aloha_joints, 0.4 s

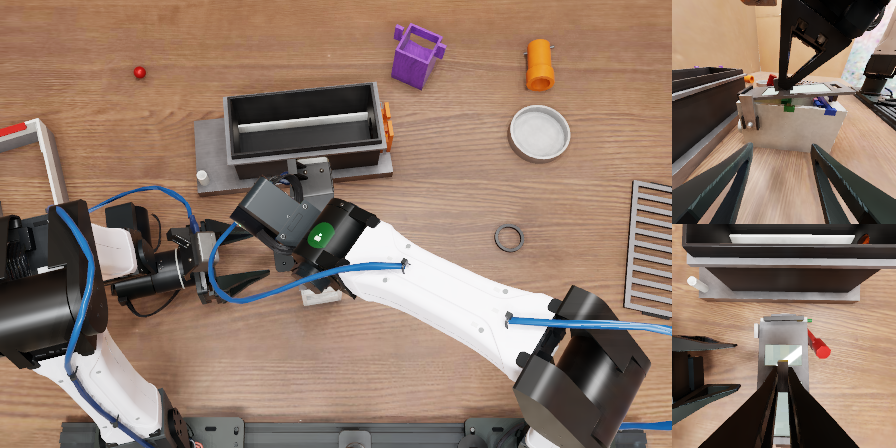R joints 56 105 80 -48 17 45, 274 60 111, 40 7 -92, 14 -99 -1, 10. L joints 13 113 35 -17 84 94, 258 140 58, 23 -97 -9, -97 -23 3, 60. Camera 28 35 895, 31 -1 -95, 0 -100 1
[0.234, 1.970, 0.607, -0.302, 1.472, 1.639, 0.64, 0.976, 1.838, 1.401, -0.837, 0.288, 0.793, 0.11]

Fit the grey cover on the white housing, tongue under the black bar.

[0.234, 1.970, 0.607, -0.302, 1.472, 1.639, 0.63, 0.961, 1.842, 1.414, -0.853, 0.265, 0.768, 0.00]
